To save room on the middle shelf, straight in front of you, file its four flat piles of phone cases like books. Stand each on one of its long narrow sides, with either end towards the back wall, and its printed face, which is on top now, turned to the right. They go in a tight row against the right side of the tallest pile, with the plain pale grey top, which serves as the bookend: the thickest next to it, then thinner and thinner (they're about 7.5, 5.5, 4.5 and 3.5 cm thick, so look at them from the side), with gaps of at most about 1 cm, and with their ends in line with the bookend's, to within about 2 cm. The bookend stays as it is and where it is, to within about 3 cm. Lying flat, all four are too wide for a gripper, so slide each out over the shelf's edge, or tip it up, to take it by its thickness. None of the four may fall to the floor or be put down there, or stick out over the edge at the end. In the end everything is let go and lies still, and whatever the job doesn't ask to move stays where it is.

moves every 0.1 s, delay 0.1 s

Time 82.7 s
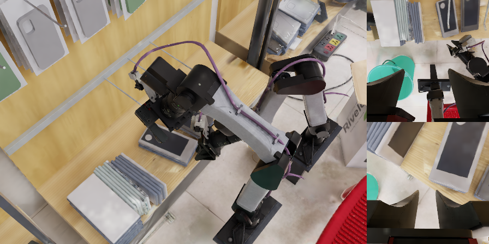C557 R504798407417555500512519597033 L484716384465589530568501574087

R471504504501501504500 L484509493502502499460
R467505504501501504500 L483510493502503499460
R462507504501501504500 L483515494503506497460
R459508506502501504500 L480518495504507497461
R453508506502501505500 L478520493505508497482
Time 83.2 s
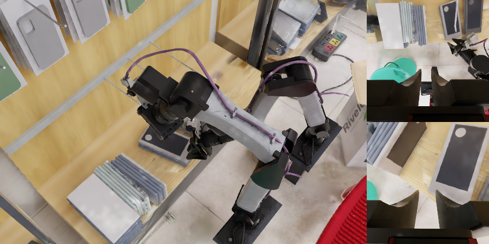C557 R495799408415552501513518597033 L478718380464588532567500574009

R465508504502500504500 L485516497504507497500
R465508505501500505500 L485516497504508497500
R461509507501500505500 L482517496505508498500
R454511508502501505500 L477521492506508498500
R466509506502500504500 L484518496505508497500
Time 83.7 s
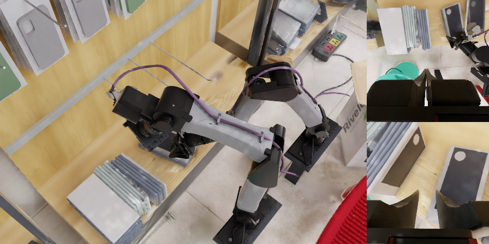C557 R479800411411546503512518598033 L470723376467586538570496571000

R468509508501500504500 L485518497505508498500
R464509513501500504500 L483518496506508499500
R457509516501500506500 L479521492507508498500
R469509511501499504500 L485518495506507498500
R472511513500498503500 L485519496506507499500
